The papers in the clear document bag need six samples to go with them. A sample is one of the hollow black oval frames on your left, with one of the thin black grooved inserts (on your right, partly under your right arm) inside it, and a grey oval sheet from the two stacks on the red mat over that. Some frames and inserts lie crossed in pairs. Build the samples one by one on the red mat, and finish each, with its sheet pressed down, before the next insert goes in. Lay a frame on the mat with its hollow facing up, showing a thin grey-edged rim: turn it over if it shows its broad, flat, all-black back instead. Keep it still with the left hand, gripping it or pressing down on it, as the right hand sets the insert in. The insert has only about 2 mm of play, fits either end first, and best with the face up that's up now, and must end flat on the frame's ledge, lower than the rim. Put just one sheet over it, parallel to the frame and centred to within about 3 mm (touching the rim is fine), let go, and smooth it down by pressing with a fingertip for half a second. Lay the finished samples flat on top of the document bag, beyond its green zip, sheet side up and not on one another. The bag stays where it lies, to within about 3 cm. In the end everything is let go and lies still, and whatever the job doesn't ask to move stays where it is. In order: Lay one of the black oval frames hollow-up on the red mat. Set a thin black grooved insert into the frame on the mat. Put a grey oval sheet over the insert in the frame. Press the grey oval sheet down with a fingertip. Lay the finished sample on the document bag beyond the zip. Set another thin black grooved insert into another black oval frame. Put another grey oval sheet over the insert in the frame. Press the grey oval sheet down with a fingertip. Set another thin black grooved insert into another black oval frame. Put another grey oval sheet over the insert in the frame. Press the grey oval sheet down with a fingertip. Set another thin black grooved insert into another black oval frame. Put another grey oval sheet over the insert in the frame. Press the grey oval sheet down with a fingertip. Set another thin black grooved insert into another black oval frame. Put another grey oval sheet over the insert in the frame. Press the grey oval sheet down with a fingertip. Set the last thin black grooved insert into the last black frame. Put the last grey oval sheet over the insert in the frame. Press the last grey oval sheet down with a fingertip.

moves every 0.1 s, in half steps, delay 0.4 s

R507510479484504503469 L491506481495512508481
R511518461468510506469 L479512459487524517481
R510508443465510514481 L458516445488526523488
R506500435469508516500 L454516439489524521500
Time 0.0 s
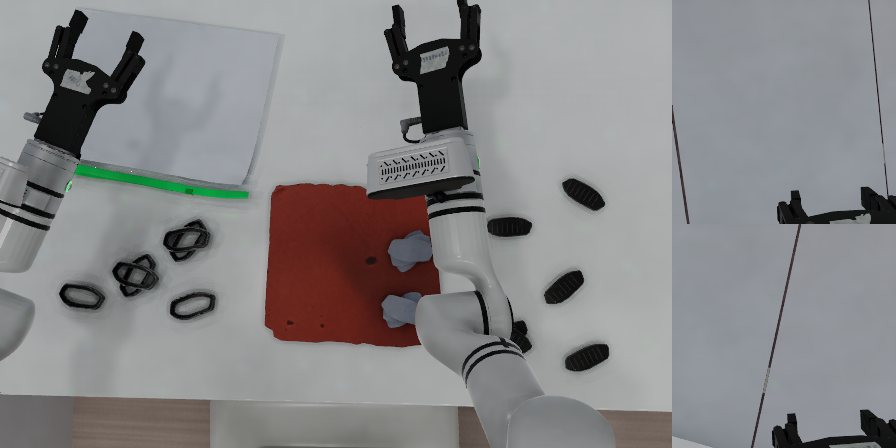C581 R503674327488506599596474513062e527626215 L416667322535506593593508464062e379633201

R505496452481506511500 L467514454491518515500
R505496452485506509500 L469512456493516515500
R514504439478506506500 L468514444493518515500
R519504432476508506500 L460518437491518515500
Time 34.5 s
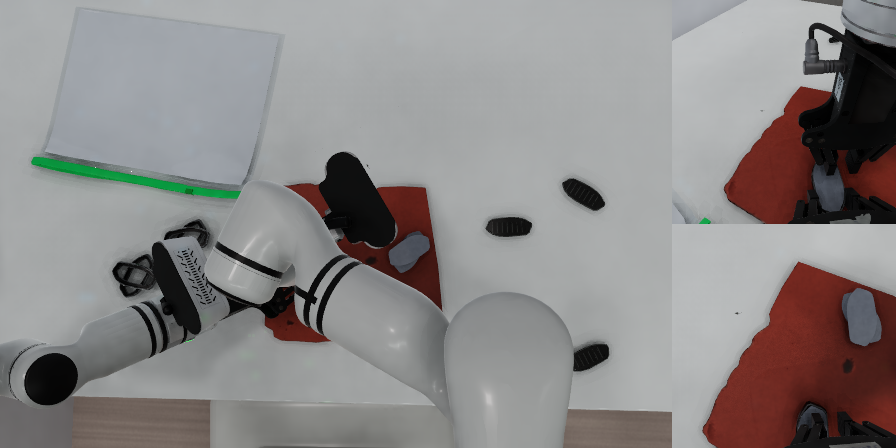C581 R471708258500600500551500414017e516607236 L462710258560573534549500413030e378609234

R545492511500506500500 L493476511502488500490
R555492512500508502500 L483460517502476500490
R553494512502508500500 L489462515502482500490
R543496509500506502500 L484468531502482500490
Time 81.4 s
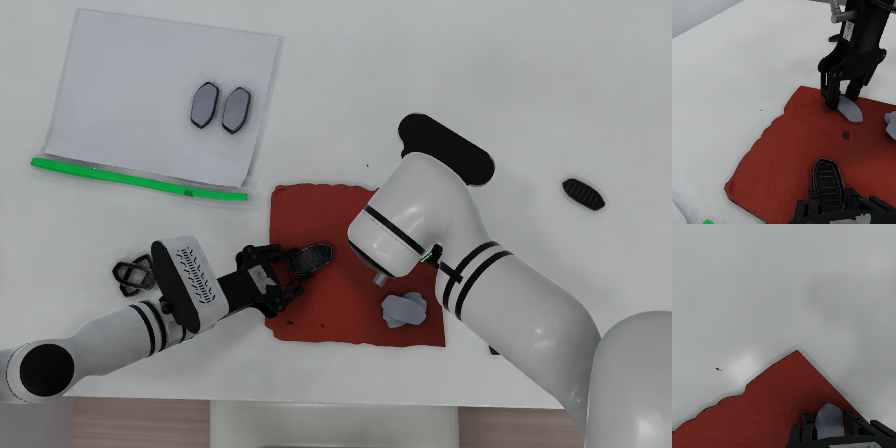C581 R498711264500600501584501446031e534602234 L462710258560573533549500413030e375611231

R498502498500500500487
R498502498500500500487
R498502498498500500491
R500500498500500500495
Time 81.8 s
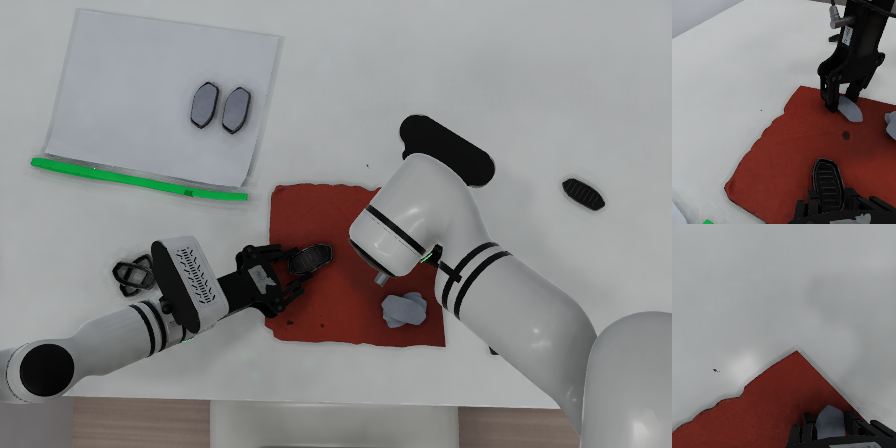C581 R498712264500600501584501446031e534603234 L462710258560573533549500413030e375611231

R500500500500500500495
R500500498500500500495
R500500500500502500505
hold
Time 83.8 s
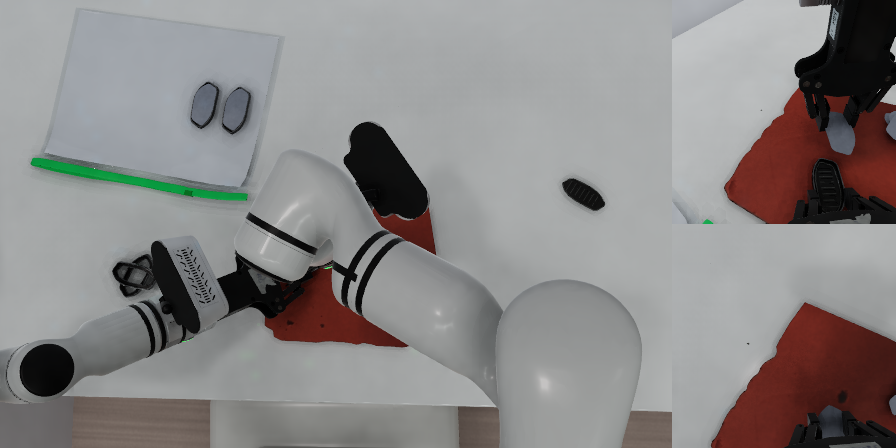C581 R478702263500600500556500417024e521601239 L462710258560573533549500413030e375611231

R482502499
R484502499
R486500499
R486502499
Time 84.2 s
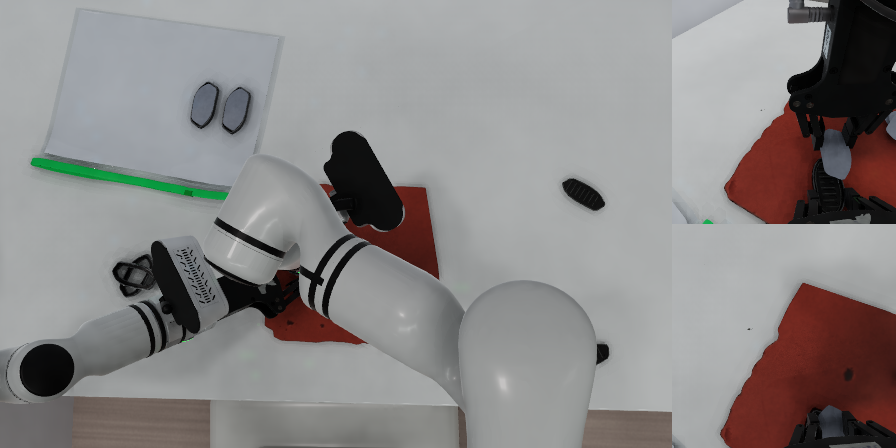C581 R472703262500600500550500413024e516603239 L462710258560573533549500413030e375611231

R486502499
R488502499
R494500502
R498498504
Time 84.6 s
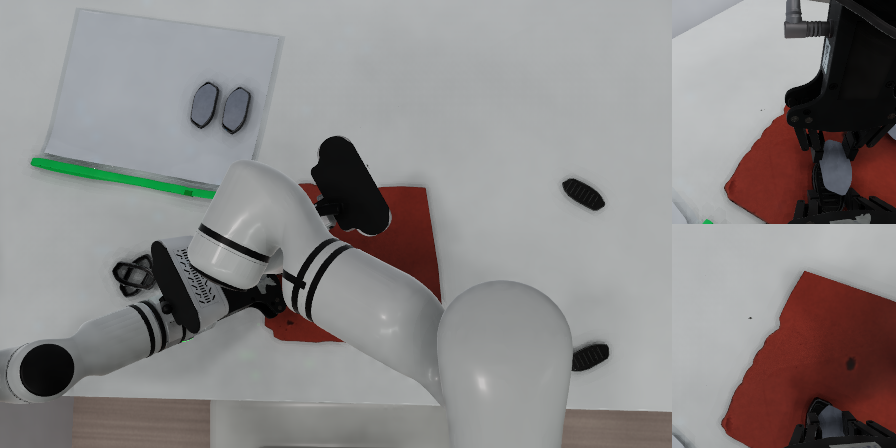C581 R469703261500600500550499413024e514603239 L462710258560573533549500413030e375611231

R500498504
hold
hold
R500512502500498500500
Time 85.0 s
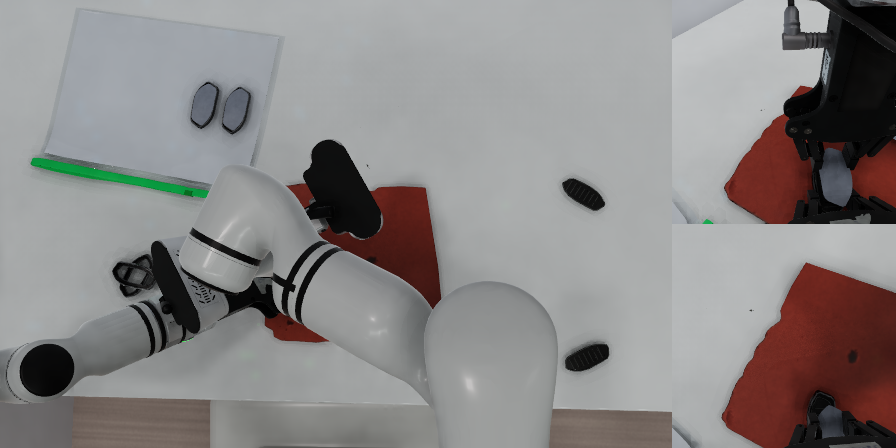C581 R468704260500600500550500413024e512604238 L462710258560573533549500413030e375611231

R502524502500496500500
R502526500
R504524498
R502518498
R502514498
R500506500
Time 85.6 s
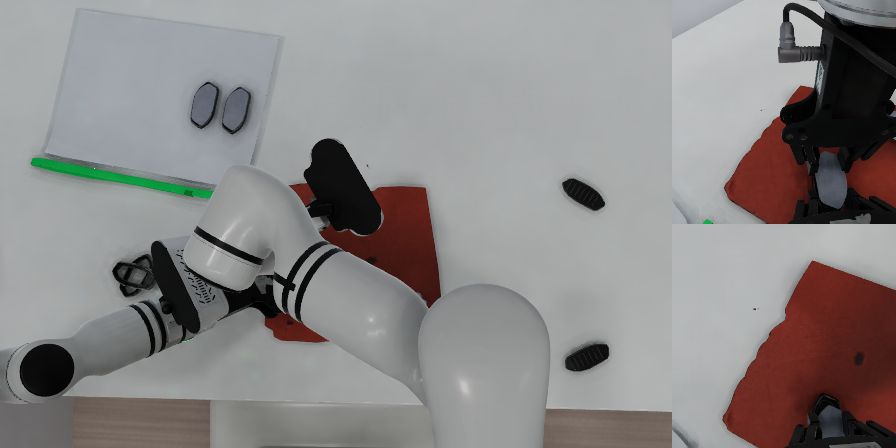C581 R468707261500600500551500414024e511605238 L462710258560573533549500413030e375611231

hold
R502502500500498500514
R502502498500498500507
hold
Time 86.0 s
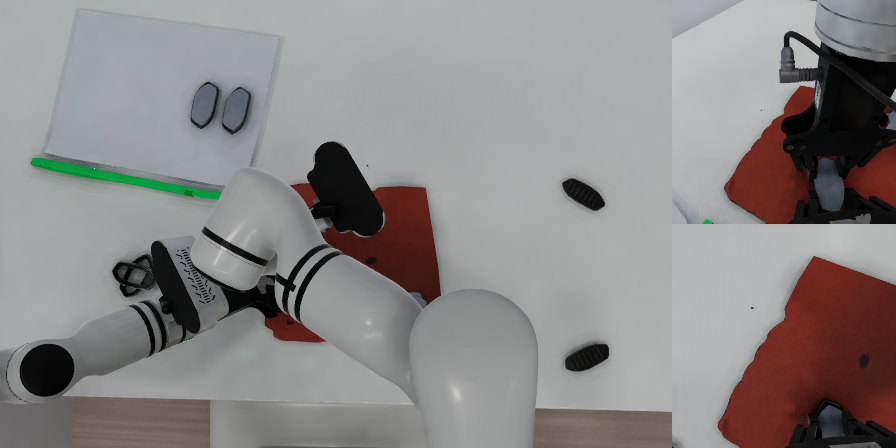C581 R468710261500600500551500414024e510606237 L462710258560573533549500413030e375611231

hold
hold
hold
hold
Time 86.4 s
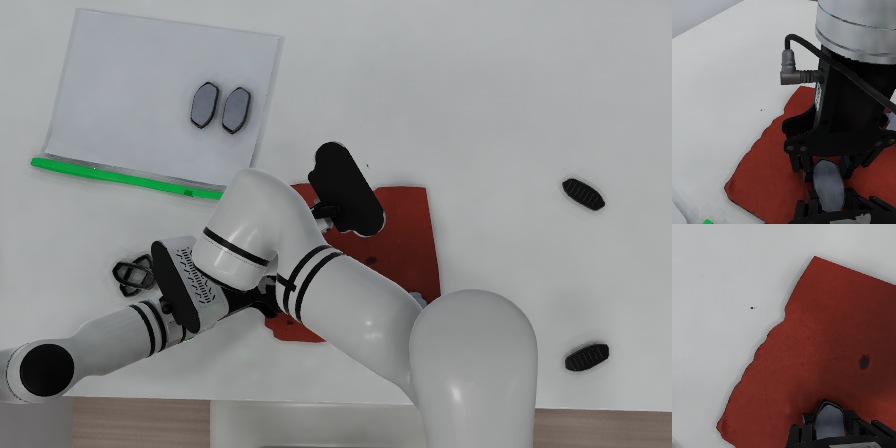C581 R468710261500600500552500414032e510606237 L462710258560573533549500413030e375611231

R500492502
R500486502
R501490492500502500486
R503494484500504502486
R505498486500502502491
R504506494
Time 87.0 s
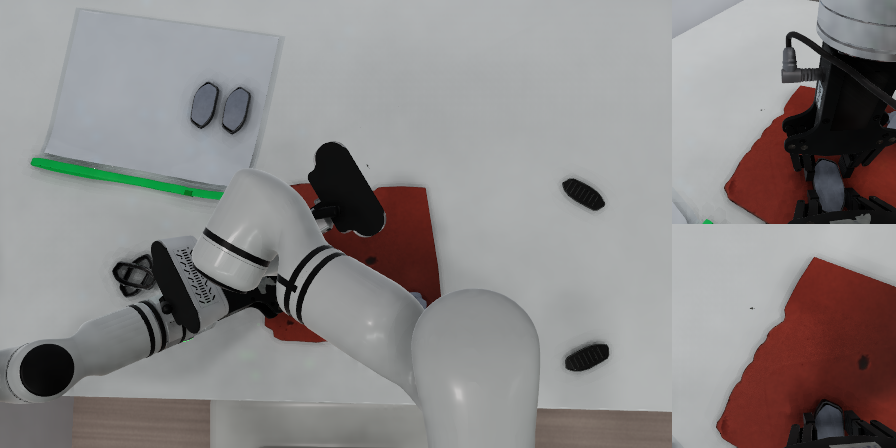C581 R468709261500600500552500415031e511606237 L462710258560573533549500413030e375611231

R500510498
R500512496e494496502
R502510496e496496502
R504508498
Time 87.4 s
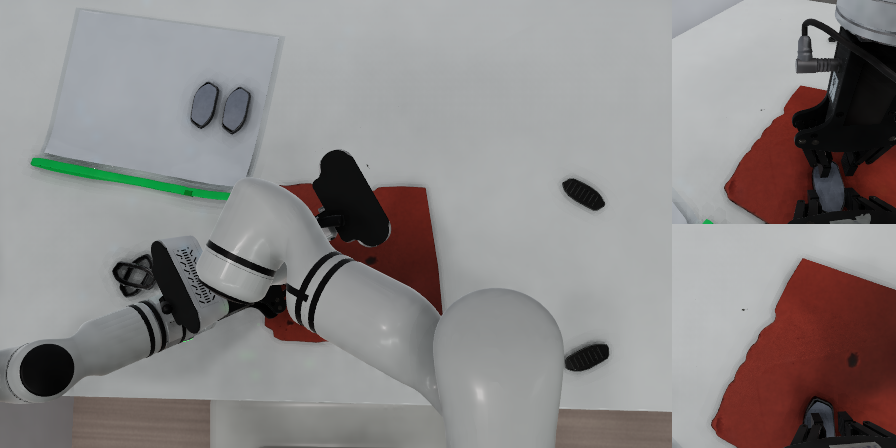C581 R469708259500600500550501414018e514606237 L462710258560573533549500413030e375611231

R504506500
R504504498
R502502498
hold
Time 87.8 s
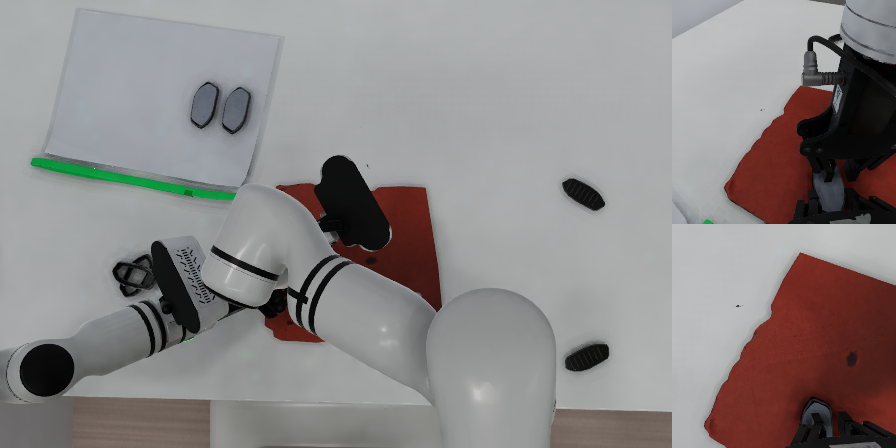C581 R469710258499600500551501414018e513606237 L462710258560573533549500413030e375611231

R502502498
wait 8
R506490500
R508478501
R518472503500498500500
R524474502500496500500
R542480493500496500514 L500494500
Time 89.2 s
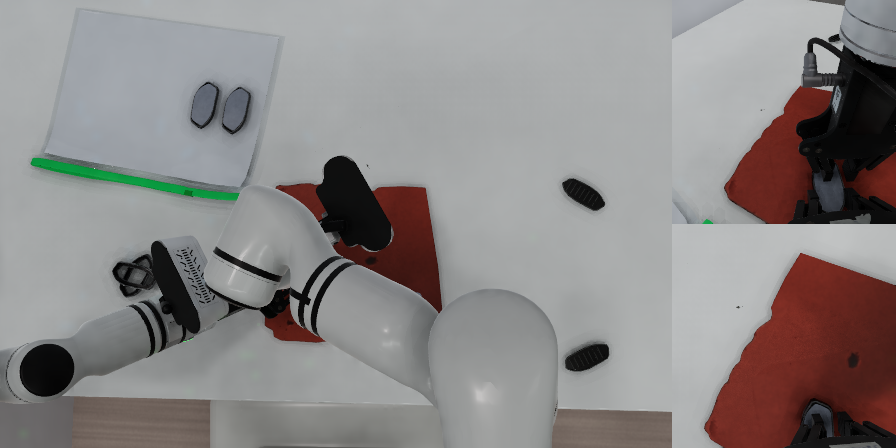C581 R469710258499600501550501414017e514606237 L462710258560573533549500413030e375611231

R551482486500494502514 L500488500
R563486480500494500509 L488476507502490500490
R566488475 L479462517504480500490
R545492479498496500500 L485468513502484500490
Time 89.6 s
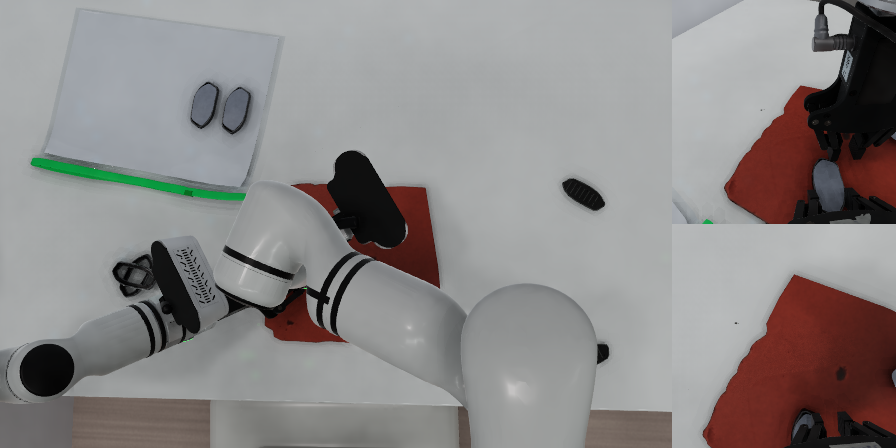C581 R474706258500600501552500415020e519603238 L462710258560573533549499413030e375610231

R545494479 L476470528502486500490
R552494472500496502500 L461468545502482500490
R547498479 L467472542504484500490
R535498482 L467476544504486500490
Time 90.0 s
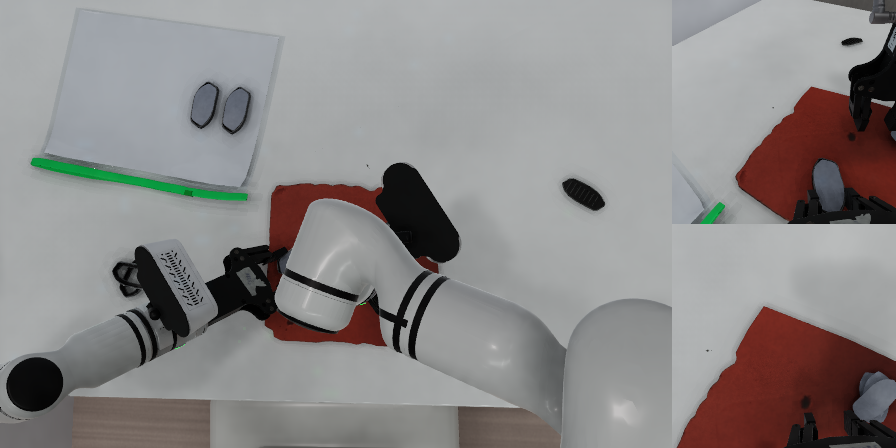C581 R487704254500600500555500416030e532601236 L459706258556574538557499418030e373608232

R531496484500496502500 L459478551502482500490
R539498481 L452480559502480500490
R533498484502496500500e532500476 L454482559502482500490
R531500482e530502476 L452486561502482500490
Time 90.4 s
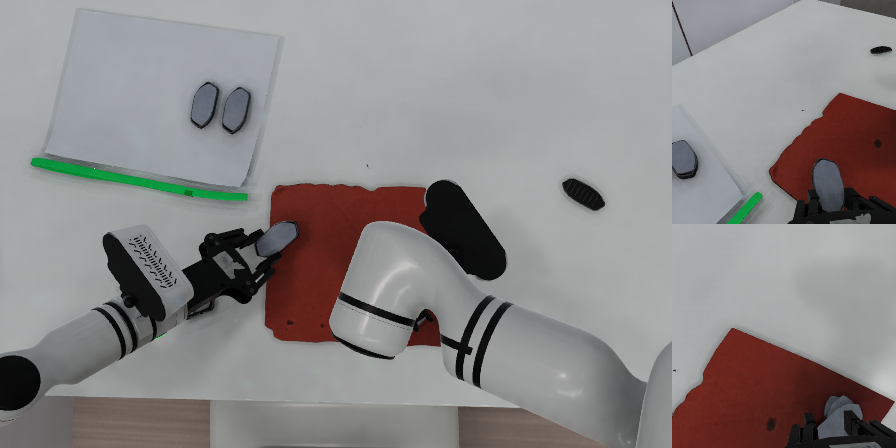C581 R496703249500600500556500417030e541599232 L453702264552574543565499424030e370604232

R527498482500498502500 L452486561502482500490
R527498488500496500500 L454490561502482500490
R527500488 L452494563502482500490
R521500488500496502500 L454494561502482500490
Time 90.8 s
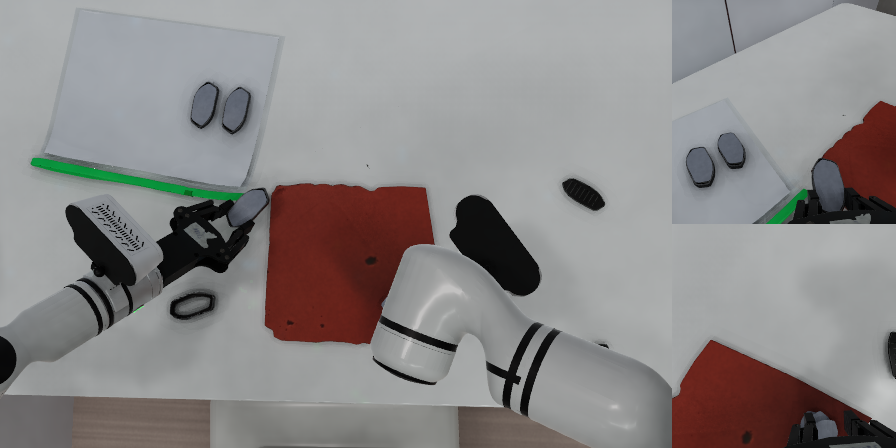C581 R503703245500600500559500419030e548598228 L443699274546574550574499433030e366601232

R521500488 L454498561502482500490
R519500491500498500500 L456500563504482500490
R517500491 L456502561504482500490
R517500491500496500500 L460510557502482500490
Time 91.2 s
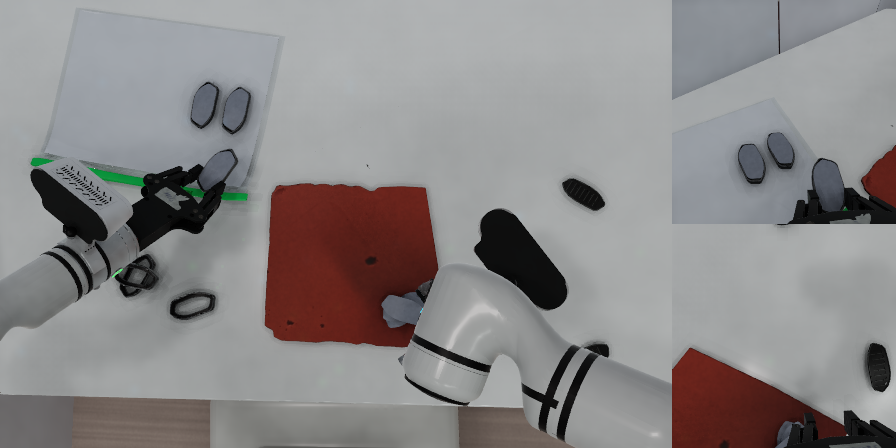C581 R509703242500600500560500420030e553597224 L434699286539574555582499443030e364599232

R521500488500494500500 L460514561500478500490
R514498493 L475508544500484500490
R512500495502498502500 L485510539502484500490
R514500495502496502500 L481520541502478500490
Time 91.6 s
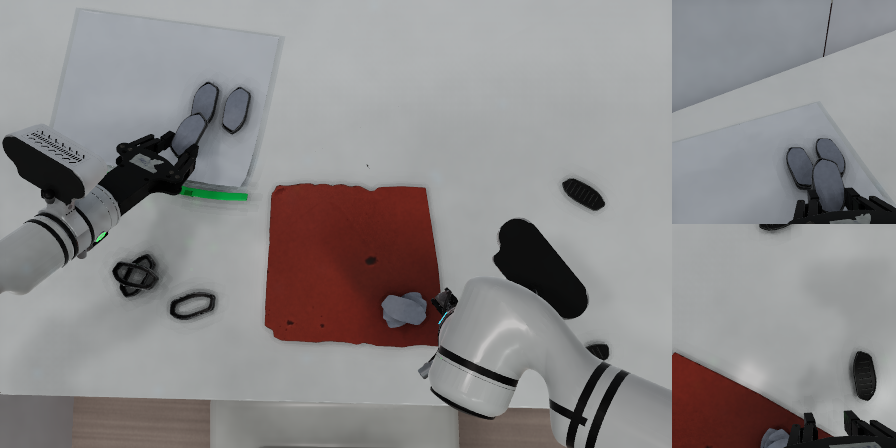C581 R513703240500600500562500422030e556596222 L424700297531573560589500454030e365600232

R517500491500494500500 L483526539504474500490
R514500493 L492526531504474500490
R512500493500496500500 L499522514500486500490
R512500493500494500500 L503516510
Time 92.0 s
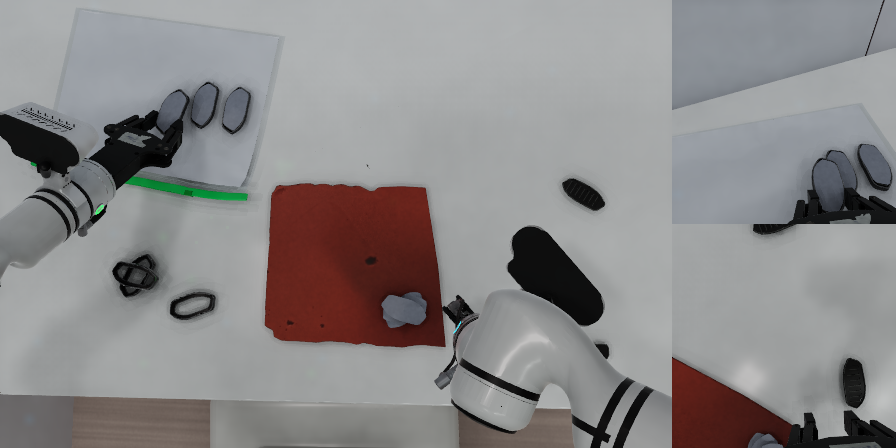C581 R517704238500600500564500423030e559595219 L417704305523574563594499467030e369603232

R512500495 L503506510
R512502495500496500500 L504502506
R512502495500494500500 L504500502
R510502495502494500500
